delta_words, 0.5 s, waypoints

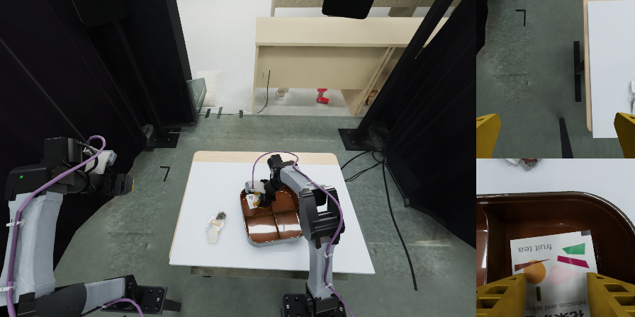R 70 809 425, -54 84 -6, -12 -1 99, 44. L -407 544 342, 4 87 49, 100 -1 -5, 93. Camera 870, -1 78 63, 100 2 0

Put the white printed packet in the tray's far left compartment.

R left 1 down 40 near 1 tipnear 1 close 5 L right 0
